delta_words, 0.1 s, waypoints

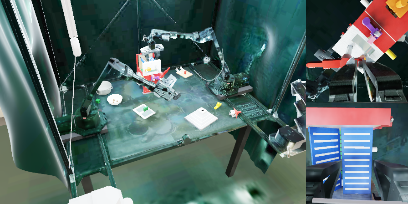R -5 721 1371, -5 97 24, 93 -5 36, 46. L 54 751 1171, -17 15 97, -66 71 -23, 7. Camera 936, 0 62 78, 100 0 0

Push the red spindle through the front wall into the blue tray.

R right 0 tipleft 1 close 46 L left 3 away 9 ccw 1 close 7
